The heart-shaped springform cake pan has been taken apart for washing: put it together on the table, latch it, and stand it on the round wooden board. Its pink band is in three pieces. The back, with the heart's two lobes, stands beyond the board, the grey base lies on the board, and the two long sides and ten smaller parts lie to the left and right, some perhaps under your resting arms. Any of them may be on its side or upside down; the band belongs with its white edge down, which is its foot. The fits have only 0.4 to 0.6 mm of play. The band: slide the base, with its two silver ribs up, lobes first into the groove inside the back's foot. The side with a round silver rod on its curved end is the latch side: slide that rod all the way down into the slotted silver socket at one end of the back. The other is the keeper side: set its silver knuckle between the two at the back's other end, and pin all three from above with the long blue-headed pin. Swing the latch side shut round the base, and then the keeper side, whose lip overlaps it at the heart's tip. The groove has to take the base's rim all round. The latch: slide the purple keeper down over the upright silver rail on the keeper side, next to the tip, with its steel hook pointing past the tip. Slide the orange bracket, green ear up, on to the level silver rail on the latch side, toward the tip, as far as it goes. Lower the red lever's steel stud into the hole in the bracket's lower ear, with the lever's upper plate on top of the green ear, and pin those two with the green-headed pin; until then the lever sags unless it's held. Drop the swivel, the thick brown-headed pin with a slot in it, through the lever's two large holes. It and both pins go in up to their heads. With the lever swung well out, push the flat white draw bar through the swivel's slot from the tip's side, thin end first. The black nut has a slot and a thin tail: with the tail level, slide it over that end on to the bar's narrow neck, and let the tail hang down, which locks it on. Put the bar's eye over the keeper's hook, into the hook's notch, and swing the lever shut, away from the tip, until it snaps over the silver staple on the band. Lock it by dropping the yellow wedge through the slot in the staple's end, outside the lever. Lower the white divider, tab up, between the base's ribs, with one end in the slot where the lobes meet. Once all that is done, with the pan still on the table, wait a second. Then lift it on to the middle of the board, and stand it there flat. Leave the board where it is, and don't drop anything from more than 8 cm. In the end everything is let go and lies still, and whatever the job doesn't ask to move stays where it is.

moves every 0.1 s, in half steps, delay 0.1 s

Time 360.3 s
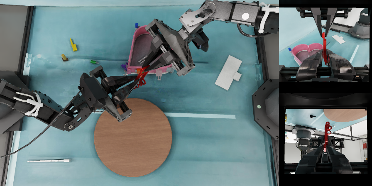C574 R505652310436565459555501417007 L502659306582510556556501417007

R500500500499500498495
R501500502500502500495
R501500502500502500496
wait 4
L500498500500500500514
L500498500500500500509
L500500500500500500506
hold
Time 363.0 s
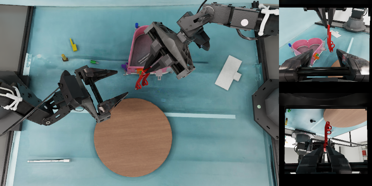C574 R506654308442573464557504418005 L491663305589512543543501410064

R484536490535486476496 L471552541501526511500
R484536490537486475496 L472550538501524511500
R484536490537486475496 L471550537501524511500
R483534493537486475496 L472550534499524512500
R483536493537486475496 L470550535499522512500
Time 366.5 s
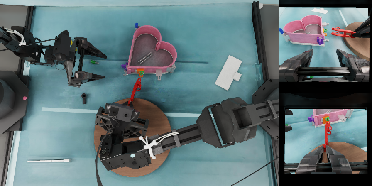C574 R496692297524551583597497474005 L477686325596528494494501400064

R502492521
R499486521504500504496
R496478515504500504496
R495478512503500505496
R496478509503502505496
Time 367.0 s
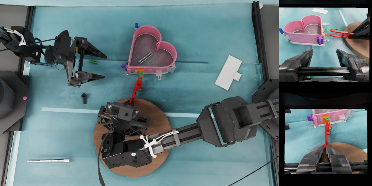C574 R496694298523551583597496475005 L477686325596528494494501400064

R495478512504502504496
R496478509504502504496
R495480507
R495482503
R495486498
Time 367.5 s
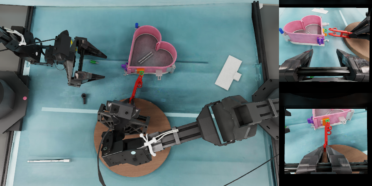C574 R496693300524549584597497474005 L477686325596528494494501400064

R497492499
R497494499
hold
hold
hold
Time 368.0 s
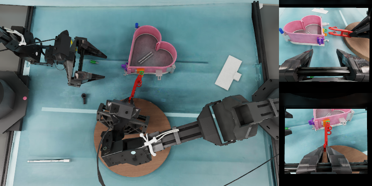C574 R496691300524549584597498474005 L477686325596528494494501400064

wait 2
R503500501501498502496
R504502503504498503496
R507506505
R509508504505496497496
R511510508
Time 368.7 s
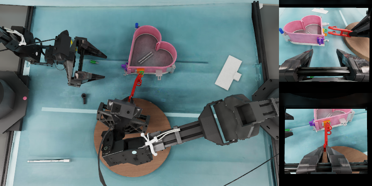C574 R496690300522549584597501474005 L477686325596528494494501400064

R509508513
R507508510
R507508514
R509508518
R509506518
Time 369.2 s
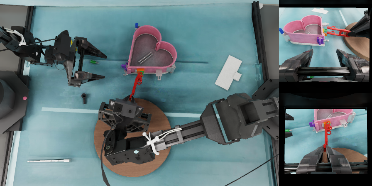C574 R496691301520548585597501476005 L477686325596528494494501400064

R509506513
R506506508
R506508504
R506508504
R506508504
R504506504
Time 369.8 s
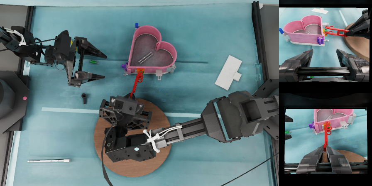C574 R497691303521547586597500476005 L477686325596528494494501400064

R504504503
R502504504
R501502502
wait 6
R501502497
R503502496
R503502496500498500496
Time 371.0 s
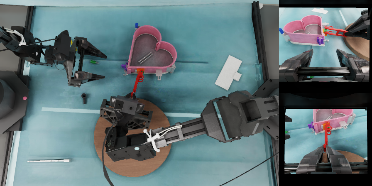C574 R498692304521547586597500476005 L477686325596528494494501400064

R504502496502496499496
R503500496
R500498496
R499500494
R499502494
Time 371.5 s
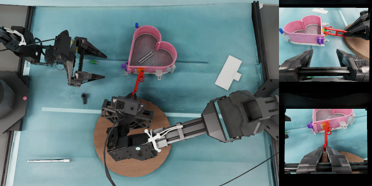C574 R498692304521546586597500477005 L477686325596528494494501400064

R499504494
R498508496
R500508496
R500506496
R501506497
R501506497
R501506497
R500506496
R501506497
R502506499
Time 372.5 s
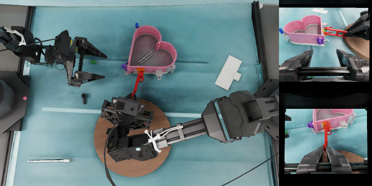C574 R498692303520547586597500477005 L477686325596528494494501400064

R501504502
R501504502
R501506502
R501506502
R501504502
R500504500
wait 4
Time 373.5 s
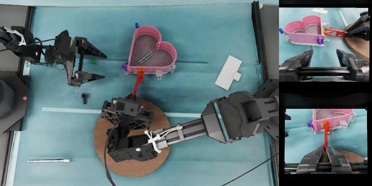C574 R498693303520546586597500477005 L477686325596528494494501400064

hold
R499502503
R499506503498502501496
R501506502
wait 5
L498498501496496502500
L497496504493492504500
L495492507487486509500
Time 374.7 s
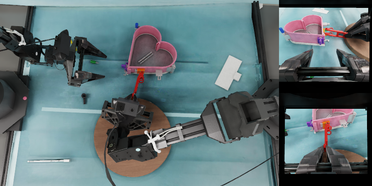C574 R498694303520546586597500477005 L476686325596528496496500400064

L493492504483482511500
L493490504478476513460
L491490504474474515460
L489492505471472514473
L487496506470470513493
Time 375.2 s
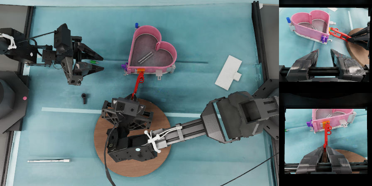C574 R498694303521546586597500477005 L474684327592538508516481403025

L489498505470470511500
L489498505470470511500
L489500505469470509500
L490500507469470509500
L492502506468470507500
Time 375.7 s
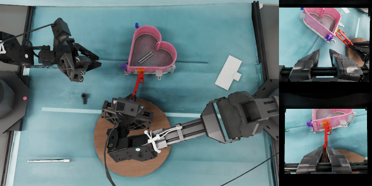C574 R498694303521546586597500477005 L472683329586547518538462416025

L492500506470470506500
L496500504469470504500
L496498506469470504500
L500496509469470504500
L502496508470472504500
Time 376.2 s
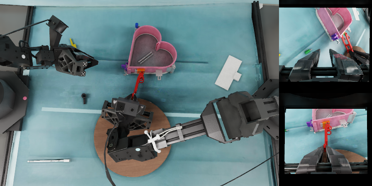C574 R498694303521546586597500477005 L468685330577558525561444444025

L502496508470472502500
L504496507470470502500
L502496508472470503500
L503496505472470503500
L503498505470470502500
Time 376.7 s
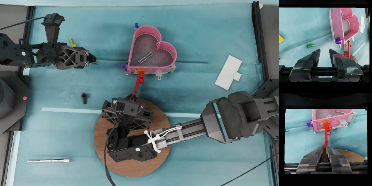C574 R498694303521546586597500477005 L466685332569566528572437472025

L504498507470470502500
L505498506470470504500
L504498507472470503500
L504500507472470503500
L502500508470470504500
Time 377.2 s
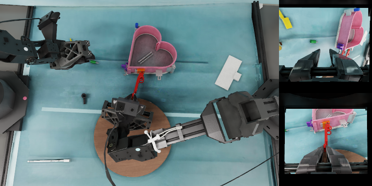C574 R498694303521547586597500477005 L464687333560575527576436507025

L502500508470468504500
L501500511470466504500
L502502513471466505500
L501502511473468504500
L501504511473468504500
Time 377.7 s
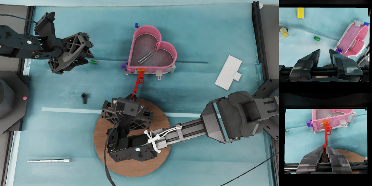C574 R498694303521547586597500477005 L463688333550583522571445544025

L501504511471468505500
L499504512471466505500
L499504512471466505500
L499506512472466507500
L501506511472466507500
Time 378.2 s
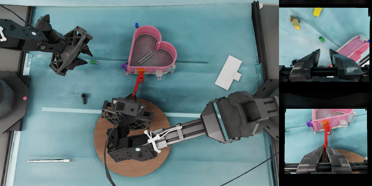C574 R498694303521547586597500477005 L461690334541590515558462572025

L501506511472466507500
L501504511472466507500
L500506509470466508500
L498506510470466508500
L500506509474470506500
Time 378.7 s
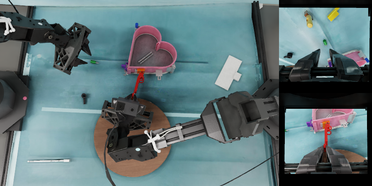C574 R498694304521547586597500477005 L460693335534594505540481590025

L503502510479474506500
L504502509482480504500
L504502507487484504500
L504500507488484504500
L504500507488486504500
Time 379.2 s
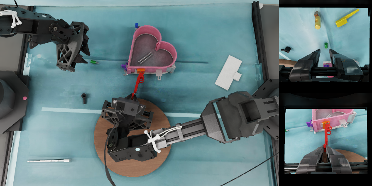C574 R498694304521547586597500477005 L459694335529596497525496597025

L504498507492492502500
L505498506
L505496506
L506496508
L506496508
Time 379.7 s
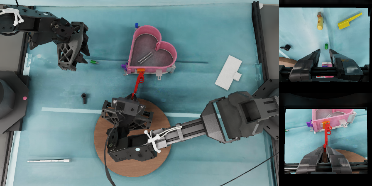C574 R498694304521547586597500477005 L459695335528596494521500598025

L503496505
hold
hold
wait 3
L504512500501500502500
L509522500
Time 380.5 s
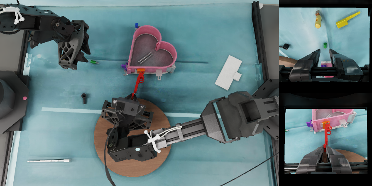C574 R498694304521547586597500477005 L459694336528596494520501598025

L510524497502502504500
L509520496
L507516492
L505510493
L505510493
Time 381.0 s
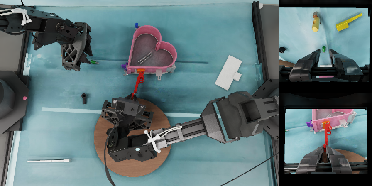C574 R498694304521547586597500477005 L460698337526596495519500598025

L505510493
L504512491
L505512493
L504514491
L504514489
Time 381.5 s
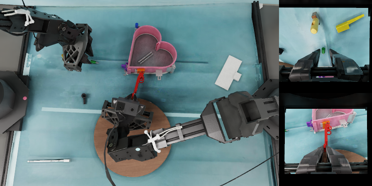C574 R498694304521547586597500477005 L461701337526596495518500598025

L504510489
L502506490
L500504491
L500504491
L500502491
L500502491
L500502491
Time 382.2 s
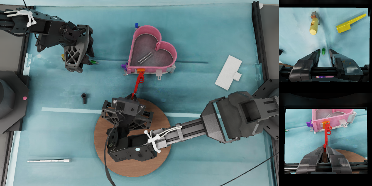C574 R498694304521547586597500477005 L462702337526596495520500598025

L497502495
L497502495
L496502497
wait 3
L500500500500500500476
L500500500500500500476
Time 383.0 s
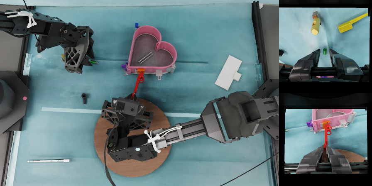C574 R498694304521547586597500477005 L462702336526596494520500598018

L500502500500500500489
L500500500500500500491
L500500500500500500491
L500500500500500500491
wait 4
L500482500
L500466500
L501452502
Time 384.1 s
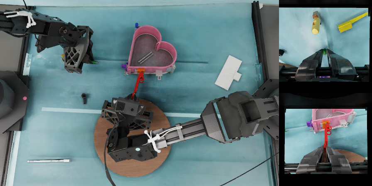C574 R498694304521547586597500477005 L461701336526596494521500598010

L504444504
L510456506507504496491
L513472507511510495491
L516482505513514494491
L517484503514516493491
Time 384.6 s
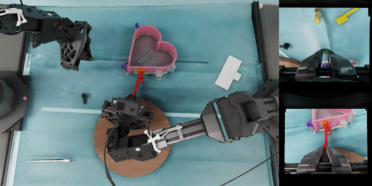C574 R498694304521547586597500477005 L461693335526596496524497597010

L517484503518520491491
L518484500521524492491
L517486498523530493491
L518486496527534491491
L520484499529534490491
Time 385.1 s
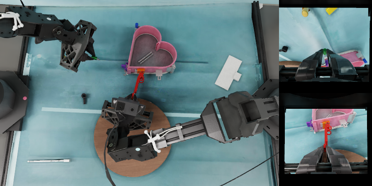C574 R498694304521547586597500477005 L465690335532595505541482590010

L519484497529534490491
L521484496527534491491
L521484498529536490492
L523484497529536490491
L522484496530536492492
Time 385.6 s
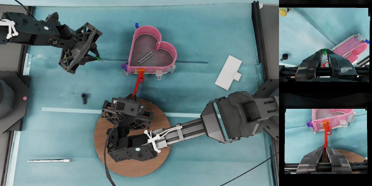C574 R498694304521547586597500477005 L469687334541590514560462570010

L522486496530536492492
L522486496530536492491
L523484497530534492491
L523484497530534492491
L524484495530536492491
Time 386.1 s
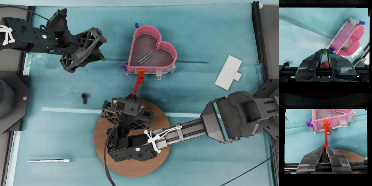C574 R498694304521547586597500477005 L473684333551584521573446542010

L524486495530536492491
L526484494530536492491
L526486494530536492491
L526484494531534491491
L526486494531534491491
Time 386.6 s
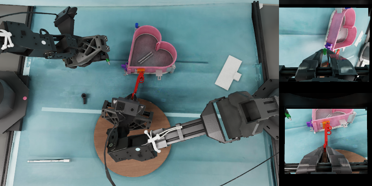C574 R498694304521547586597500477005 L478681332562575524576436505010

L526488494530532492491
L523490493526530494491
L518494496522524496491
L518494496521524496491
L520494495520524495491
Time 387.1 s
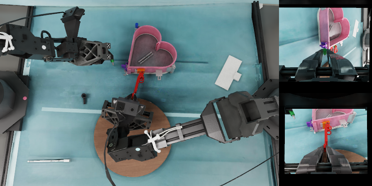C574 R498694304521547586597500477005 L482679331569568524572434480010

L519494493521524494491
L513496496513516496491
L507500496506508499491
L504500500
L504500500
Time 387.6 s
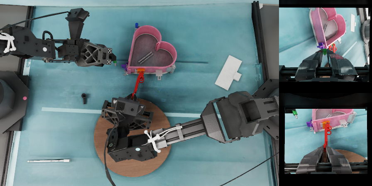C574 R498694304521547586597500477005 L484678330573564522567435465010

L504500500
L504500500
L504498500
L503496501
L503496501
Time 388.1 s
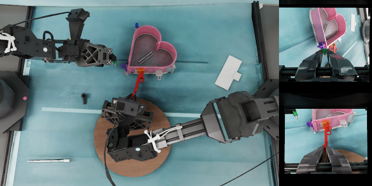C574 R498694304521547586597500477005 L484679330573564522567435465010

hold
L503496501
L503498501
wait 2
L511494499512510496491
L518492496521522494491
L525490492528530493491
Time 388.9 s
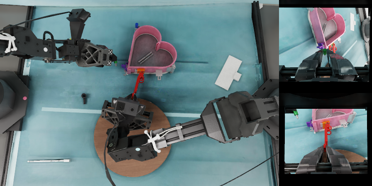C574 R498694304521547586597500477005 L485678330575562522565436459010

L525490492530532492492
L523492493532532493492
L524492495531532491492
L523492497531530491492
L524492499531530491491
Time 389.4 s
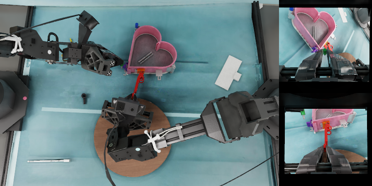C574 R498694304521547586597500477005 L491677326583554515547446431010

L524492499530530489492
L524492499530530489491
L525492501530528487491
L524494499530528487492
L526494498531530487491
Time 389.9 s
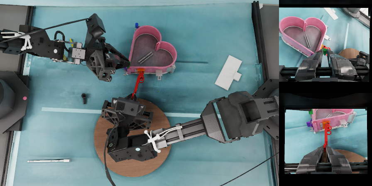C574 R498694304521547586597500477005 L496676324589545505524462411010

L526494498530530485491
L526494498530528485491
L524494499528528484492
L524496499528528484492
L522496500527528482491
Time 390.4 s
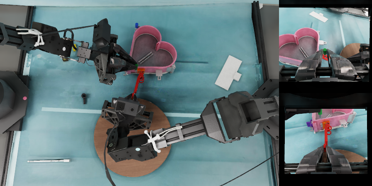C574 R498694304521547586597500477005 L502676322593534490495485401010

L518498500521522485491
L513498503516516487491
L509498504512510492491
L506496508508506494491
L505494506506504495491
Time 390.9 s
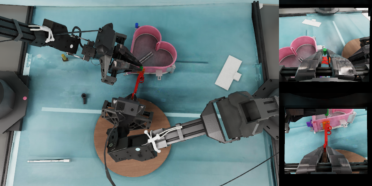C574 R498694304521547586597500477005 L505676320594529481480497402010

L504496509506504495491
L504496509505504493491
L504496509505504493491
L504502507504502496491
L500508509
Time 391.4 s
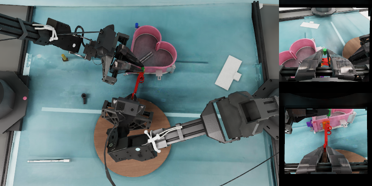C574 R498694304521547586597500477005 L506677320594527477475502403010

L501506511
L501508511
L499508512
L499508512
L499506512
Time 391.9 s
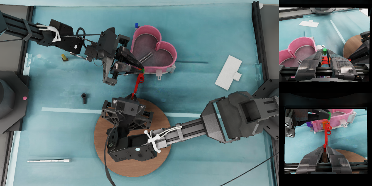C574 R498694304521547586597500477005 L506680320593527476474503403010

L499500512
L500494513
L499496512
L498494510
L499496507
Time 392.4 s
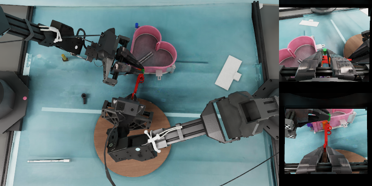C574 R498694304521547586597500477005 L506681320594527477475503403010

L499496507
L499496503
L501496502
L500496500
hold
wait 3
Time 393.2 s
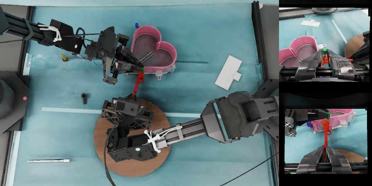C574 R498694304521547586597500477005 L506680321594526478476503403010

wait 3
L499504498
L499508498500498500491
L499512498
L497518495500498504491
L496518493
L495518494
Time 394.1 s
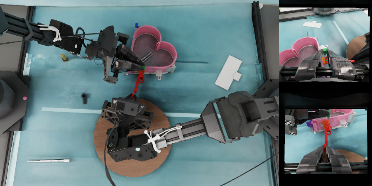C574 R498694304521547586597500477005 L507680322595525480478505403010

L496516491
L496516491
L496518491
L498518492
L499516494
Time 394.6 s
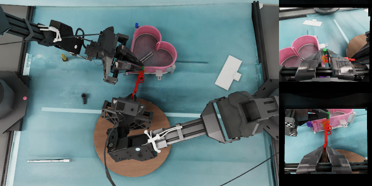C574 R498694304521547586597500477005 L506681322594526480478504402010

L499514494
L499510494
L499506494
L499506494
L499506494
L499506494
